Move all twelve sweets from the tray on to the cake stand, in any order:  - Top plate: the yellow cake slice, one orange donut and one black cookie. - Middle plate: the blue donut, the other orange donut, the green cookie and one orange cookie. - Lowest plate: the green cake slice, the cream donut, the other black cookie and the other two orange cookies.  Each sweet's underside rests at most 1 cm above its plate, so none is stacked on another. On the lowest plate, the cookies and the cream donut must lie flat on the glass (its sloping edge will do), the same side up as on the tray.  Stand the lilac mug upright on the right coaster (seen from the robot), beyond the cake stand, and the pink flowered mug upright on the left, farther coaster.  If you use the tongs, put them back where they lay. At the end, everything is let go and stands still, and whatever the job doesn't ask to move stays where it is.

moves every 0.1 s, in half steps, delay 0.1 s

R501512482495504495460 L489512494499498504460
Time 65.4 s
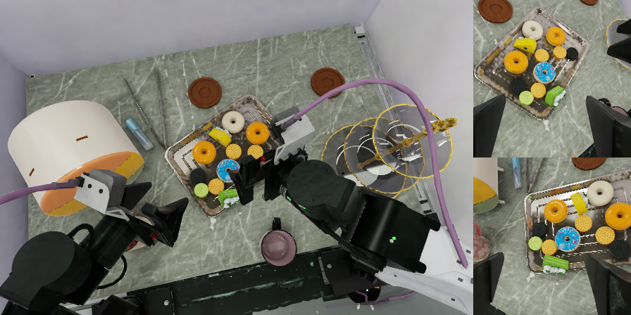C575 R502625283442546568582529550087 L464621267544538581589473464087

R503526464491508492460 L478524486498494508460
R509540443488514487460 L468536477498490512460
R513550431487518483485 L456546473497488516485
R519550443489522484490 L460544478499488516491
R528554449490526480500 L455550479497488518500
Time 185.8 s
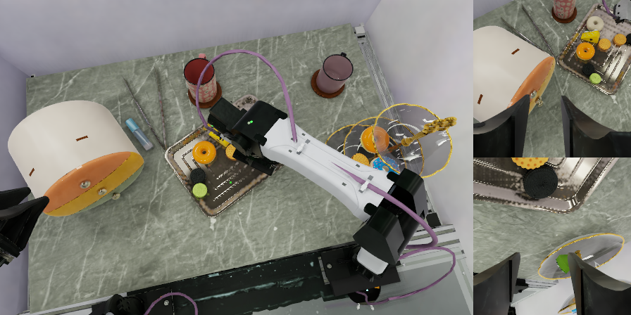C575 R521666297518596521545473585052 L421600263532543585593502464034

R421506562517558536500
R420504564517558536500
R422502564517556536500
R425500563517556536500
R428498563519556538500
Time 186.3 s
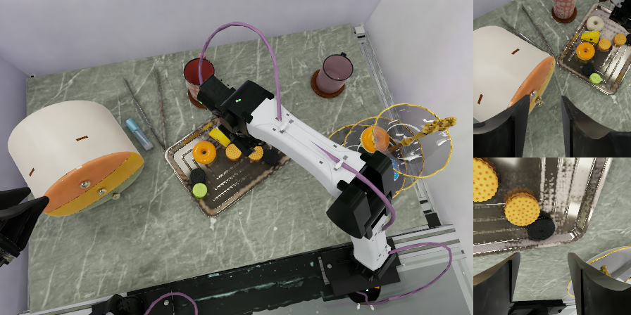C575 R510669309513596526572473564052 L421600263532543585593502464034

R430496564519556538500
R434492567521556541500
R433490570521554541500
R438490569521554541500
R442490566521550539500
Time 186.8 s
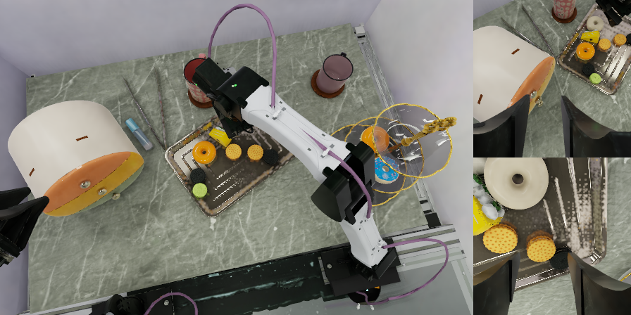C575 R502671320507594533591480536052 L421600263532543585593502464034

R451490554518540534500
R457494545517532530500
R459496541515526525500
R462500537514522523500
R469504535512518521500
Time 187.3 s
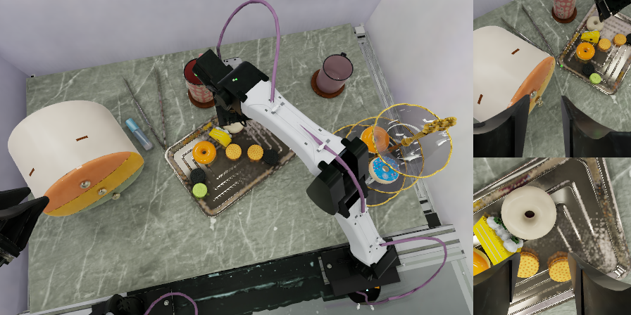C575 R497673326504593538598489517052 L421600263532543585593502464034

R471504533513516519500
R475504532511516516500
R476504530511516516500
R476506528509514516500
R479504524509512514500
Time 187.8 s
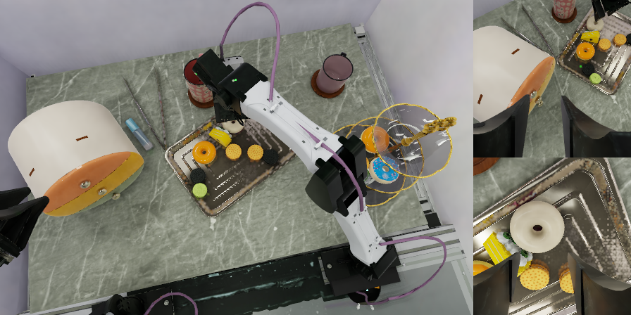C575 R495675329502592540599494511052 L421600263532543585593502464034

R484500521508510512500
R484498517506508509500
R485494515506506509500
R485494515507506507500
R485494515507506507500
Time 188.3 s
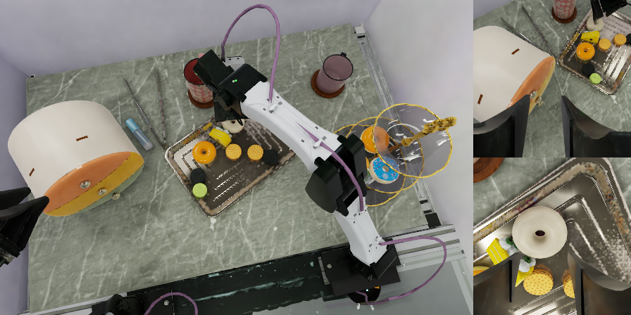C575 R494676330501591541600495508052 L421600263532543585593502464034

R485492515507506507500
R485492515506506509500
R485488515506504509500
R485488515508504510500
R485488515508504510500
R485488515508504510500
R485484515506504509500
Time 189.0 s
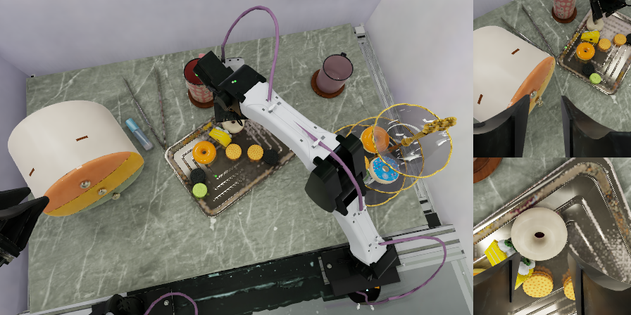C575 R494677330501591541600495508052 L421600263532543585593502464034

R485482515508504510500
R485482513506504509500
R485482513506504509500
R487484512507504507500
R487484512507504507500
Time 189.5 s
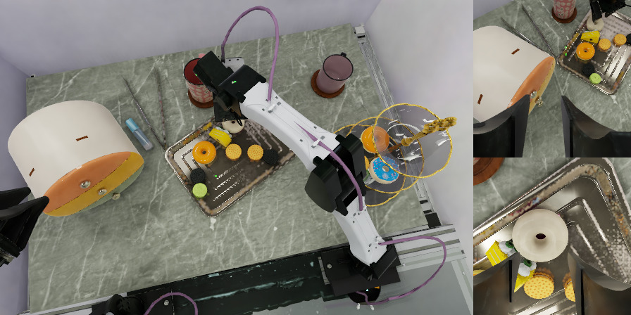C575 R494678330501591541600496507052 L421600263532543585593502464034

R487482512507504507500
R487484512507504507500
R487484512507504507500
R487484512507504507500
R487484512507504507500
R487482512507504507500
R490484510505504507500
R490486508505502505500
R492486509503502505500
R492484509503500505500
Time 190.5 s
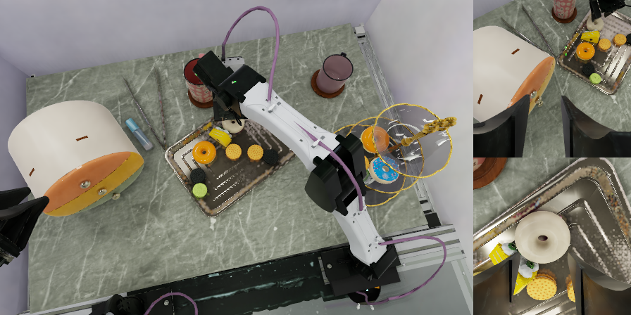C575 R494677331500591542600497506052 L421600263532543585593502464034

R492484509503500505500
R493488507
R495490505
R495490505
R495492503
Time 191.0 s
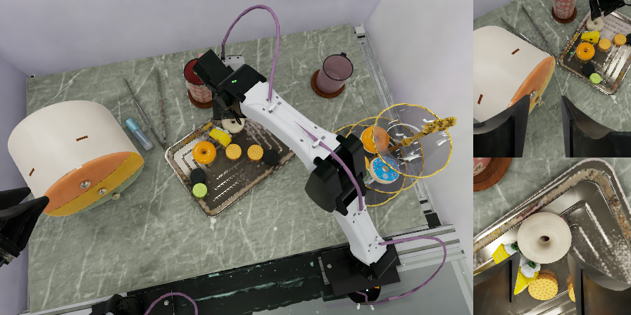C575 R493677331500590543600498506052 L421600263532543585593502464034

R495492503
R495492503
R495492503
R497494504
R498496502
R498496502
hold
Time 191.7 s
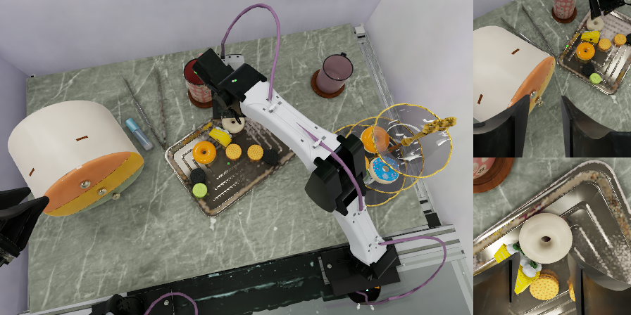C575 R493676332499590544600498506052 L421600263532543585593502464034

hold
R498498502500500502529
R498498500500500502529
R500518502500500502521
R500534502
R500542500
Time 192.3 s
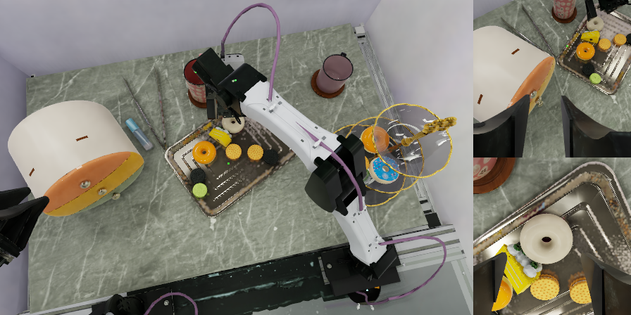C575 R492676332499590544600499506081 L421600263532543585593502464034

R500544498
R496534501
R495530503
R496528501
R498530498
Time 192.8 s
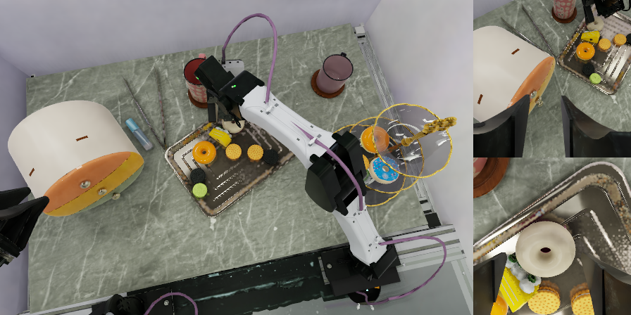C575 R493683332499590544600498506081 L421600263532543585593502464034

R500530498
R501530496
R501530496
R501524496
R501520496
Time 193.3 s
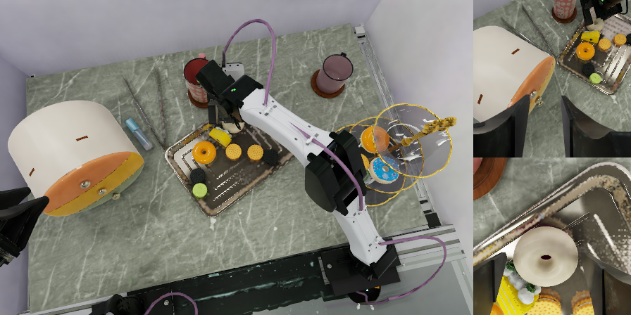C575 R492686332499590544600499506081 L421600263532543585593502464034

R501516496
R503518494
R503518493
R503518493
R503518493
R503518493
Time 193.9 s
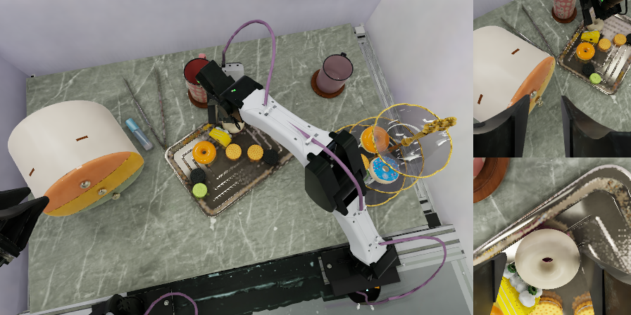C575 R492686333498589545600500506081 L421600263532543585593502464034

R503514493
R503512494
R503512494
R503512494
R503512494
R501512494
R503512494
R501510494
R501510494
R501510494
R501510494
R503510494
R503510494
R501508496
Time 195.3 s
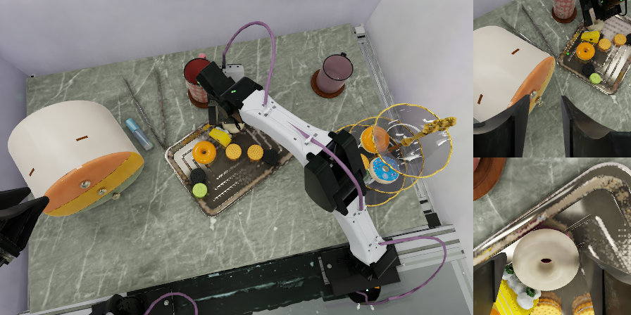C575 R493687332499590544600499506081 L421600263532543585593502464034

R498504498
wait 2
R498504498500500500494
R498504500500500500494
R498504498500500500488
R498504498500500500488
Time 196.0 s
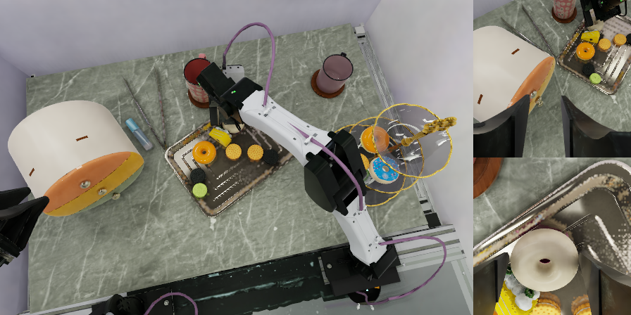C575 R493688332499590544600499506075 L421600263532543585593502464034

R498504498500500500488
R500504498498500500488
R500504498498500500494
R500502498498500500494
R500502498498500500494
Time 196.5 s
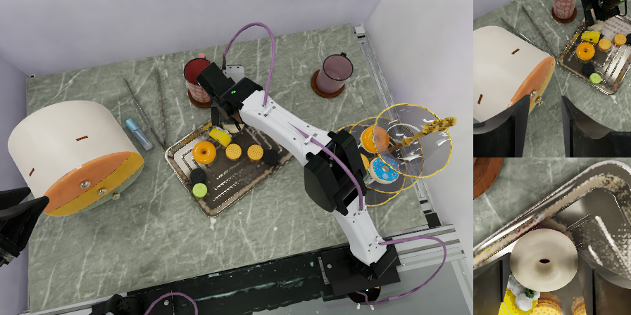C575 R493688332499590544600499506068 L421600263532543585593502464034

R500504498500500500504
R498502498
R500504498
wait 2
R500504498
R500504498
R500504498
R500476498
R500450498
R517420497493496493500
R533392496490492488500
R562412498483484480500
R595458484471476470500
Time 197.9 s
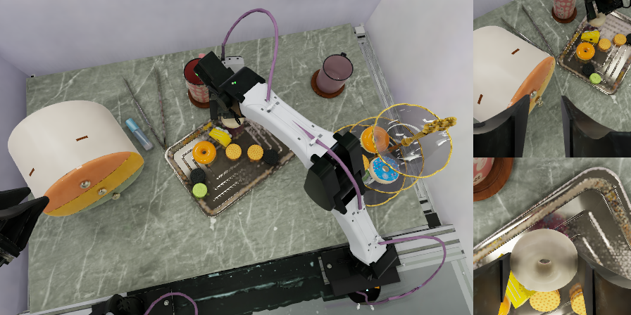C575 R493677334499589545600499506068 L421600263532543585593502464034

R592502475470476468500
R595516472466472467500
R589510473467468469500
R570498477472470476500
R575488482474468479500
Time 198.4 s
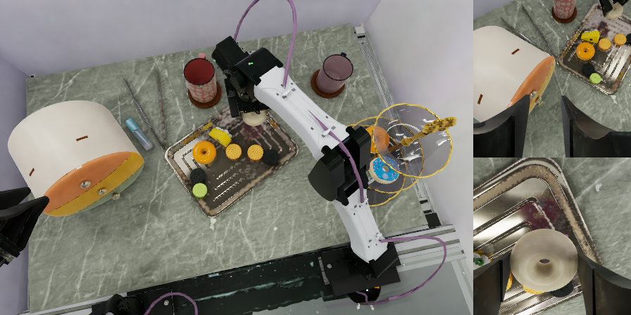C575 R509676333510595531597484518068 L421600263532543585593502464034

R582480488474466479500
R576478486475468481500
R582474488475466481500
R586472488475466481500
R578472487475466481500
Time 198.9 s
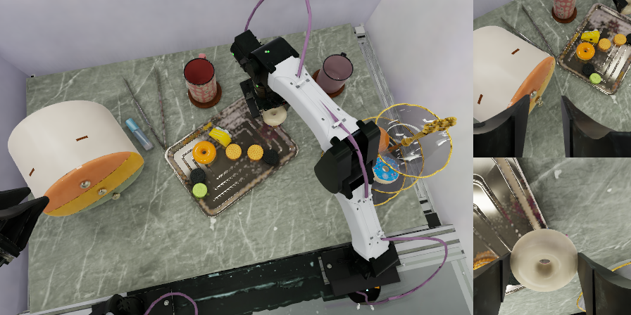C575 R523676333517596521591477534068 L421600263532543585593502464034

R587470484473466480500
R593468484474464479500
R584468486476468479500
R591468483474466477500
R597464482472464474500
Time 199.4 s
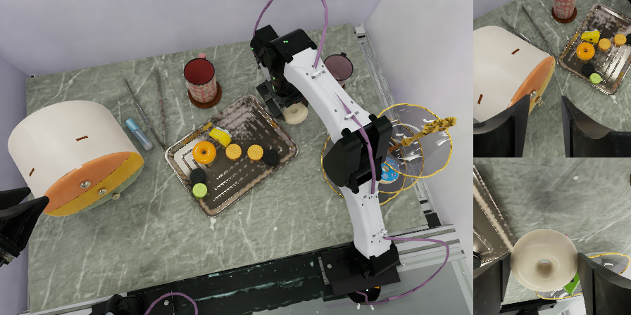C575 R538675332523597511582474550068 L421600263532543585593502464034

R585466482476466477500
R594462480474464475500
R598456478474462475500
R581448481480466478500
R586440478481466480500
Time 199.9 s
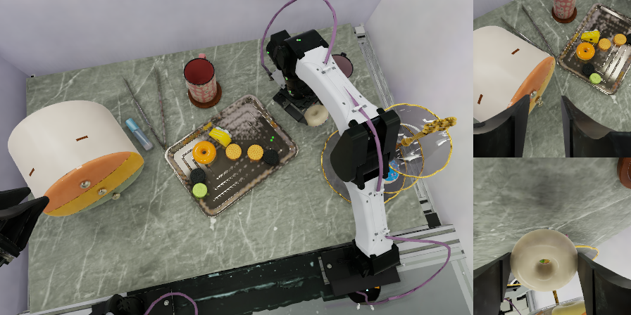C575 R553677330535594500569474568068 L421600263532543585593502464034

R589436475483466480500
R585440472485468483500
R578458466492476486500
R568478464500482492500
R559490459503486494500
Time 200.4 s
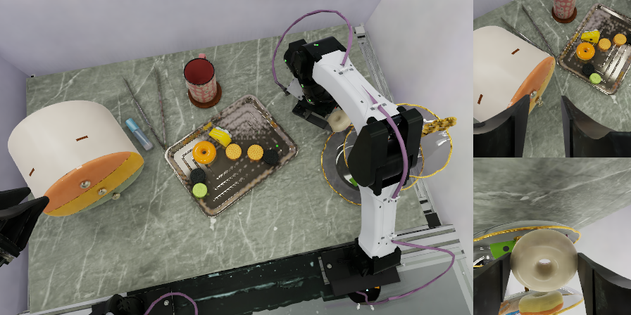C575 R568675323544590494557478579068 L421600263532543585593502464034

R544488472506488499500
R531492490510490500500
R523494498510492500500
R518496500508492500500
R517494497506494499500
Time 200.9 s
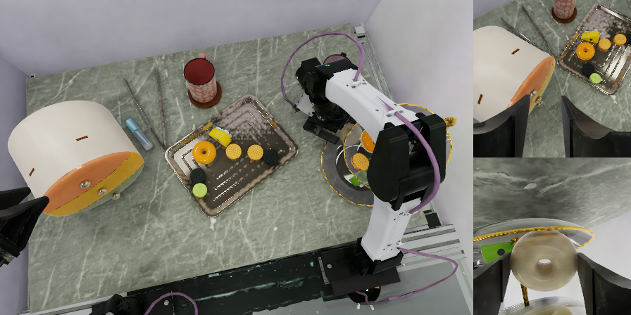C575 R575681316545589494554478581068 L421600263532543585593502464034

R512488502508494500500
R509486506508496502500
R507486507508496502500
R507488505508496502500
R506490503508496502500
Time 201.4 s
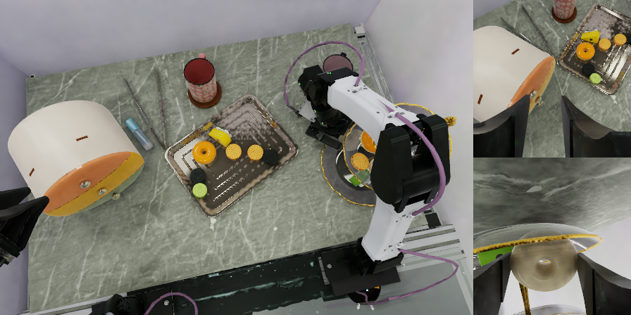C575 R577683314547588494553478582068 L421600263532543585593502464034

R503490505506496503500
R500488508506496503500
R498486512505496505500
R498486512505496505500
R498486512505496505500
R498486512505496505500
R496486511505496505500
R496486511505496505500
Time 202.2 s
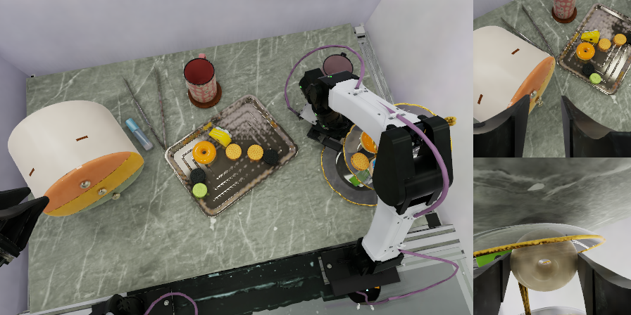C575 R579684312548588494552477582068 L421600263532543585593502464034

R496484511505496505500
R496484511505496505500
R496484511505498505500
R496486511507498505500
R496484511507498505500
R496486511505498505500
R496486511505498505500
R496484511505496505500
R496484511505496505500
R496486511505498505500
R496486511505498505500
R496486511505498505500
R496484511505498505514
R496484511505498505514
R496484509505498505512
R500480502
R492458509
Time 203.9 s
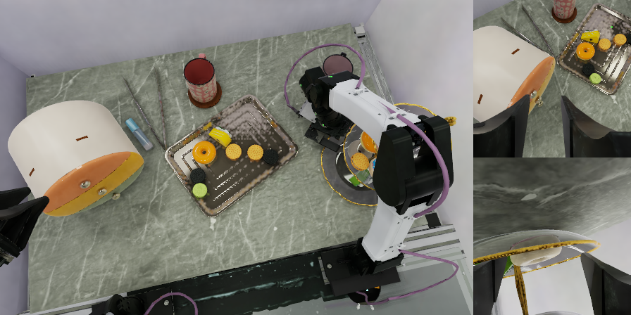C575 R578685315546589498553475581081 L421600263532543585593502464034

R485436515
R466410538
R446396555
R431420541487494502500
R420454515478488500500
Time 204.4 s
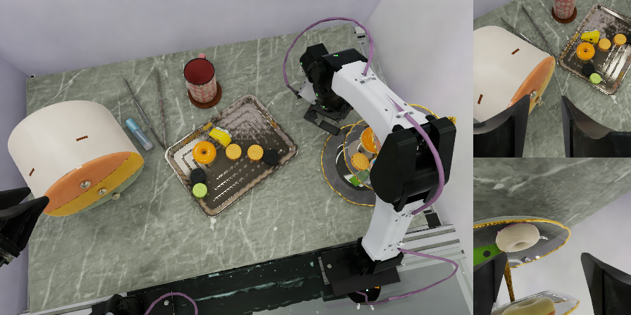C575 R573673326543590506553469579081 L421600263532543585593502464034

R421480485468486498500
R419490464465482501500
R417492453468480506500
R423492446470478506500
R417494445474474509500
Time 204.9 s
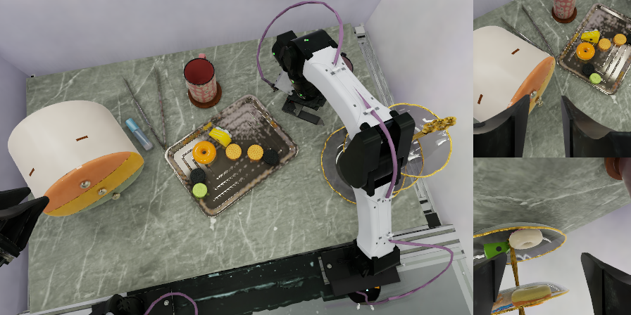C575 R557670329540592503546478586081 L421600263532543585593502464034

R412498448477472512500
R416500451477472514500
R414502449479470514500
R414502449481468515500
R418504451483470515500
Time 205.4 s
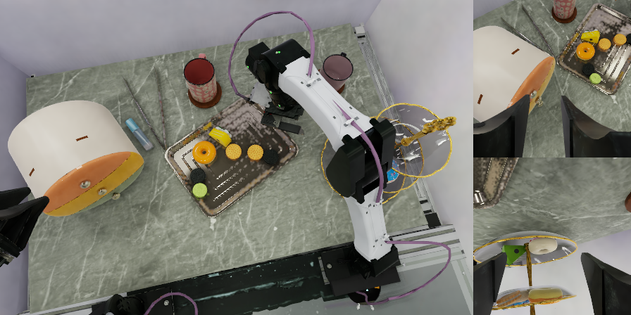C575 R543671323533595501535487593081 L421600263532543585593502464034

R416504449484468517500
R415504447486468518500
R421502448486470518500
R417492447490468520500
R419482447494470521500
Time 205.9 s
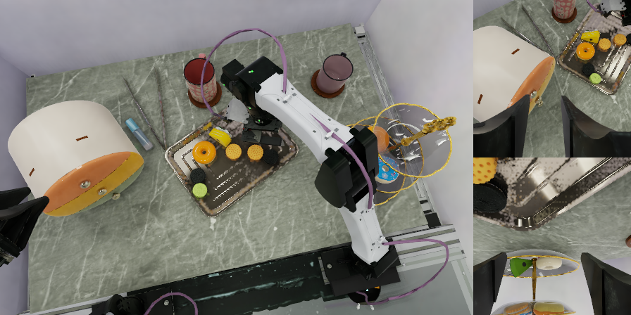C575 R526675315523597500517496598081 L421600263532543585593502464034

R426478449496470522500
R443470460497478518500
R453474468499482516500
R464482475499484514500
R468490475500486512500
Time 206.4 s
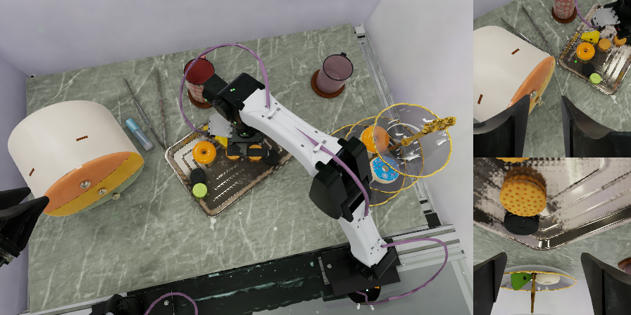C575 R515677310515599501505499600081 L421600263532543585593502464034

R470488474500486512500
R470484476500486512500
R474480479500488512500
R475478481500488510500
R478478479500488510500
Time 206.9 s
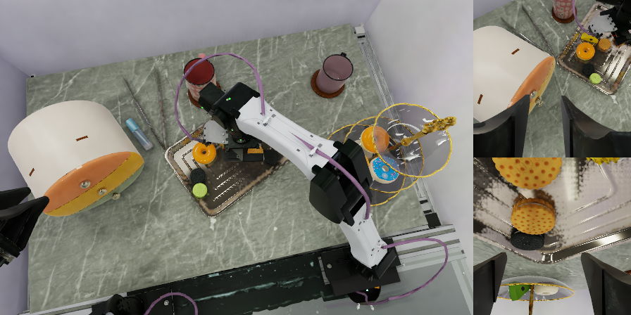C575 R511681307511599501500499600081 L421600263532543585593502464034

R478480477500488510500
R482478478498490508500
R483472482498492508500
R486468487499492506500
R489468486499494506500
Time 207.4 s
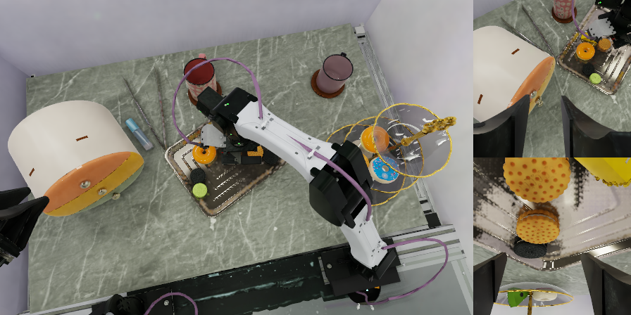C575 R510682306509600502498499600081 L421600263532543585593502464034

R489468486499494506500
R489468486499494506500
R491468486499494506500
R491468486499494506500
R491468486499494504500
R491468484499494504500
R493468484499494504500
R493468484499494504500
R493468484499494504500
R493468484499494504500
R493468484499494504500
R495470485497494504500
R498478487
R502490492
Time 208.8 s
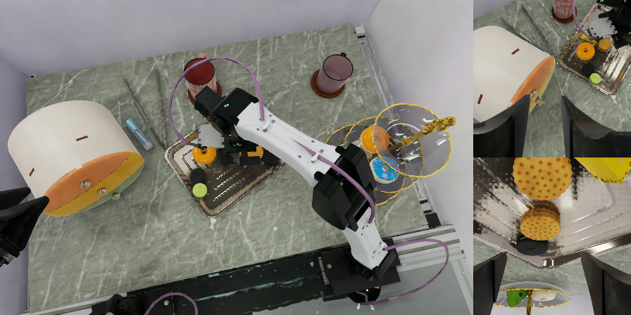C575 R508679305506600503496497600081 L421600263532543585593502464034

R503498496
hold
hold
hold
hold
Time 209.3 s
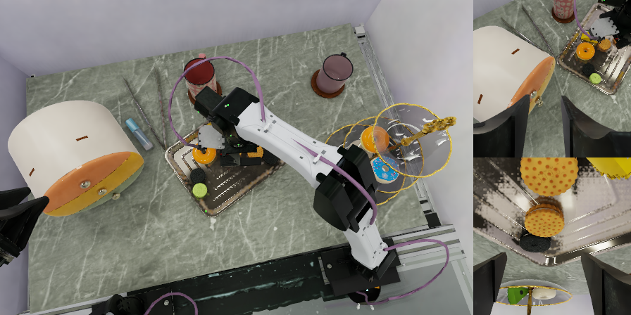C575 R508678304507600502495499600081 L421600263532543585593502464034

hold
hold
hold
R502506500
R502506500
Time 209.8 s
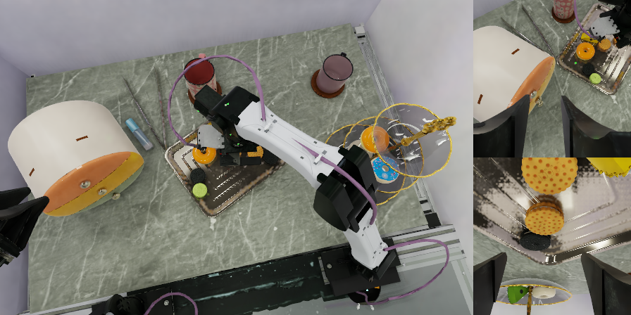C575 R508678305506600502495499600081 L421600263532543585593502464034

R502526500500500498482
R504542501500500498482
R504548501500500498487
R506552499
R502548502
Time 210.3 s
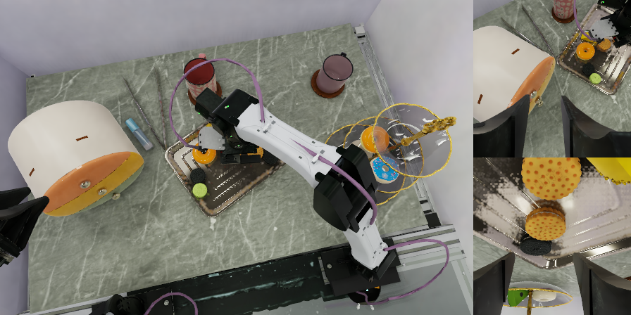C575 R508680304507600501495499600064 L421600263532543585593502464034

R502548502
R502546502
R502544502
R502544500
R504546499
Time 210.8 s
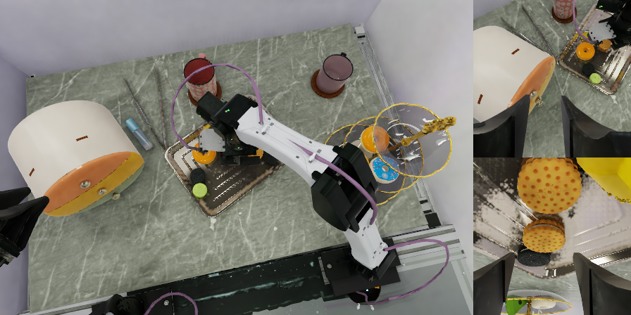C575 R508684305505600503495498600064 L421600263532543585593502464034

R507550497
R507544497
R507538497
R509536498
R509536496495500495500
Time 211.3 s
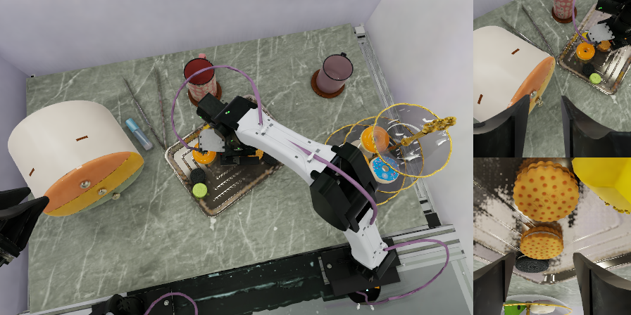C575 R507686305504600504495497600064 L421600263532543585593502464034

R509536494495500495500
R511536494495500495500
R511536494495502493500
R511536494495502493500
R511534494495502493500
R511534496497502493500
R511534496497502493500
R511534496497502493500
R511534496497502493500
R511534496495502493500
R509530496497502495500
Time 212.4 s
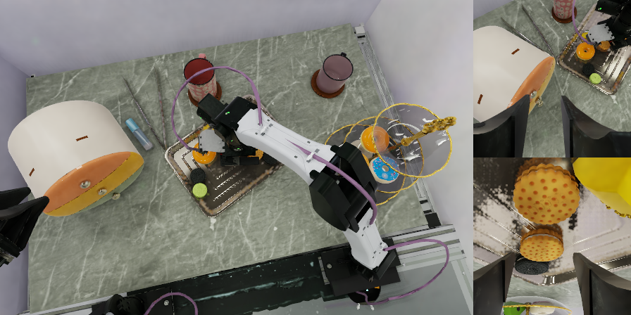C575 R508687305504600503494497600064 L421600263532543585593502464034

R507522497
R504510499
R502504500
R502502502
R504502501
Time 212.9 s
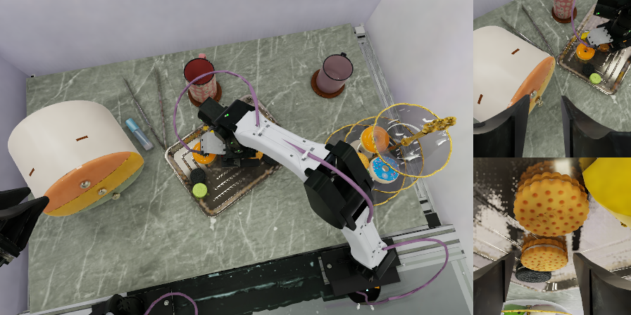C575 R508690304506600502494499600064 L421600263532543585593502464034

R504502501
R504502501
R504502501
R504502501
R504502501
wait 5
R500500500500500500494
R500500500500500500494
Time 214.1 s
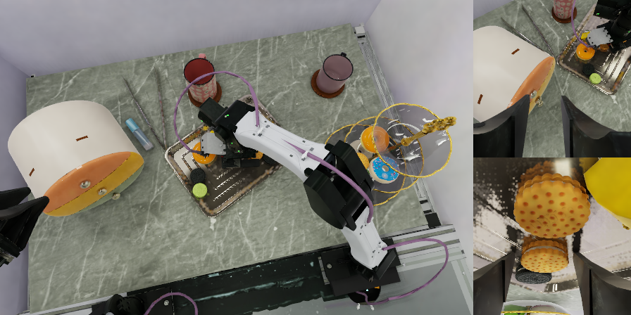C575 R508691304506600502494499600063 L421600263532543585593502464034

R500500500500500500488
R500500500500500500488
R500500498500500500488
R500500500500500500488
R500500500500500500488
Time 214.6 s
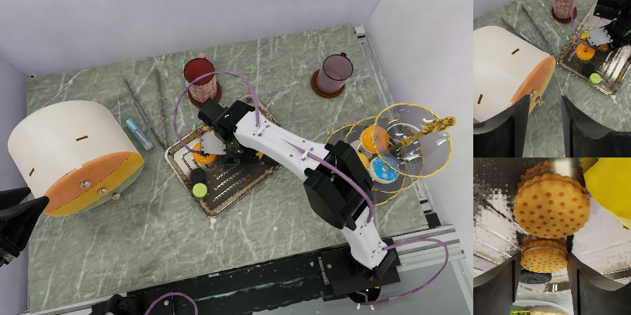C575 R508691304506600502494499600047 L421600263532543585593502464034

R500500500500500500488
R500500500500500500494
R500472500500500500494
R500446500500500500494
R517410507501504494504
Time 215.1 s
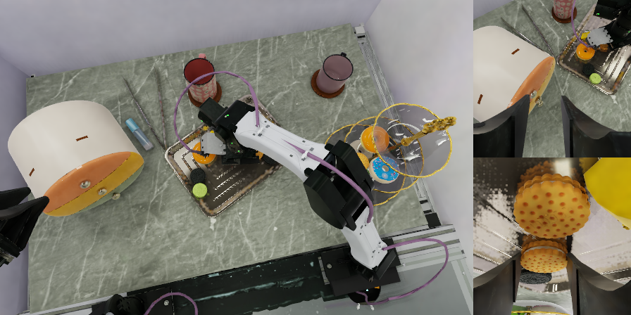C575 R509690304506600501494499600046 L421600263532543585593502464034

R531380516502508492500
R558396526505512485500
R588424529507518477500
R608450531508520471500
R610452534512520470500
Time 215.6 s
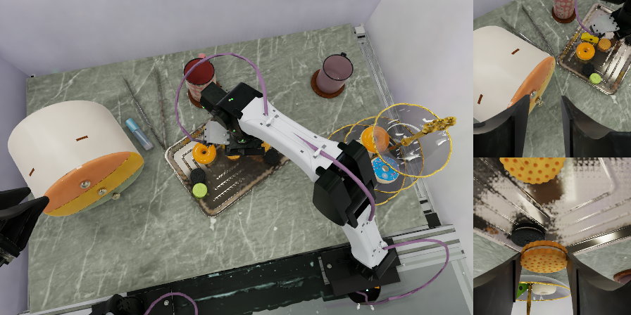C575 R514679308512599501499499600046 L421600263532543585593502464034

R606450533516518472500
R604446529520516473500
R604442529523516476500
R606440533527516477500
R603444536529514477500
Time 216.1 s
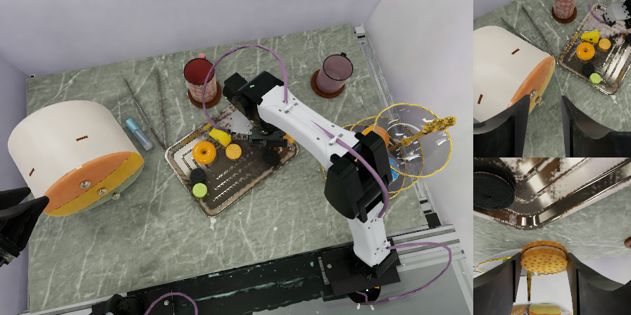C575 R532676313529596504510493599046 L421600263532543585593502464034

R601450536531514479500
R601454534532512482500
R600454530532512484500
R593470516529508489500
R585486502524504492500
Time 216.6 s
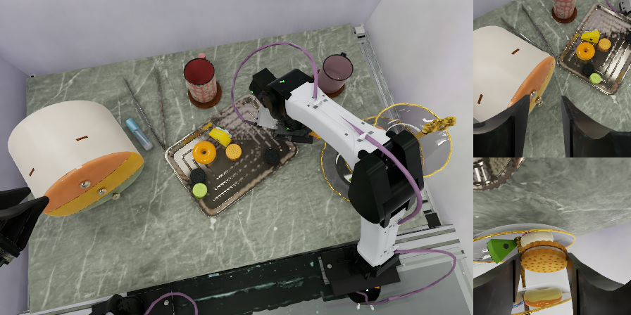C575 R551673316541591511518481596046 L421600263532543585593502464034

R573500492519498496500
R555500499517496497500
R537504509516494499500
R526504515515494499500
R522506514513494498500
